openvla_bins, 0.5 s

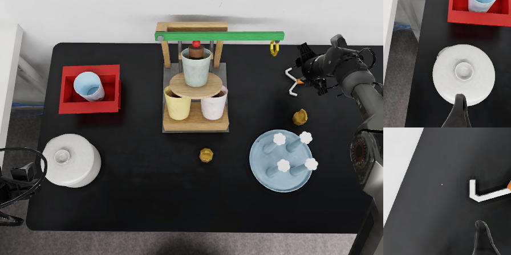R 316 -160 849, -4 -9 99, 44 89 10, 33. L -320 80 534, -5 -29 95, 99 -10 2, 57. Camera 859, 0 -28 -96

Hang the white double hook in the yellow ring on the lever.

143 127 138 102 121 171 85 128 127 129 128 128 129 148
